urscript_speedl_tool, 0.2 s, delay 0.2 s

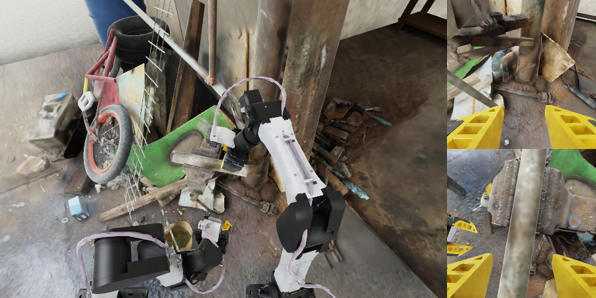R 14 555 422, -50 86 12, 9 -9 99, 58. L -3 760 293, 34 27 90, 94 -11 -32, 40. Camera 1204, 1 77 63, 100 -1 0

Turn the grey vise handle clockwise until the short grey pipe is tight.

speedl(in_tool([0.008, 0.001, -0.030, 0.00, 0.02, -0.01]), a=5) # right
rq_move(99) # right
speedl(in_tool([-0.003, 0.001, -0.003, 0.00, 0.00, 0.00]), a=5) # left
rq_move(146) # left
